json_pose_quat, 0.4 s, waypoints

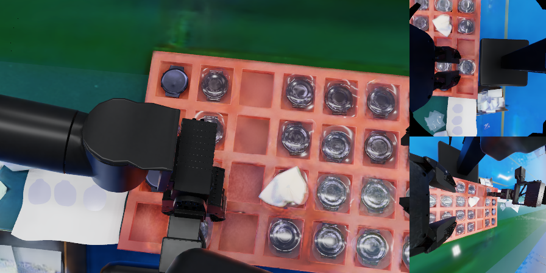R 299 -219 142, 0 63 -77, 100 0 0, 73. L 227 60 19, -15 -1 -99, 2 100 -1, 21. Camera 149 37 906, 22 2 -98, 10 -100 0
{"right": {"position": [0.299, -0.219, 0.142], "rotation": [0.239, -0.667, -0.664, -0.237], "gripper": 0.073}, "left": {"position": [0.227, 0.060, 0.019], "rotation": [0.073, -0.010, -0.997, 0.004], "gripper": 0.021}}

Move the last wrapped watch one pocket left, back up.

{"right": {"rotation": [0.239, -0.667, -0.665, -0.236]}, "left": {"position": [0.227, 0.060, 0.012], "rotation": [0.073, -0.009, -0.997, 0.005], "gripper": 0.011}}
